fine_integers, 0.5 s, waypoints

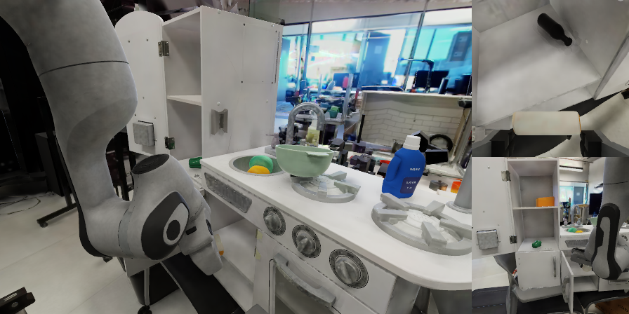R 603 42 90, 47 -10 -88, -55 -81 -20, 52. Camera 245 -278 484, 77 55 -32, 59 -81 3
60314,4244,8966,-28354,9473,-7607,5199

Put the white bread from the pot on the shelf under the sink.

69370,3172,4691,-27578,8318,-11698,5025
